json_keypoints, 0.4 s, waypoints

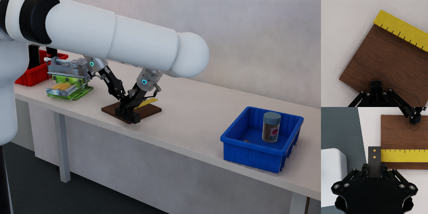R 462 -47 56, 9 58 -81, 99 -15 0, 24. L 582 62 21, 24 -50 -83, -90 -43 0, 0. Camera -476 -856 609, 74 54 -40, 59 -81 0
{"right": {"points": [451.9, -116.1, 153.4, 440.4, -43.8, 55.8, 483.8, -50.3, 55.8]}, "left": {"points": [552.9, 122.3, 121.5, 572.5, 58.2, 21.4, 590.6, 66.7, 21.5]}}

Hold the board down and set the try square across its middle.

{"right": {"points": [449.7, -66.6, 140.2, 450.6, 4.8, 43.3, 470.4, 1.8, 43.3]}, "left": {"points": [549.9, 124.0, 113.0, 568.3, 61.7, 11.7, 586.4, 70.2, 11.7]}}
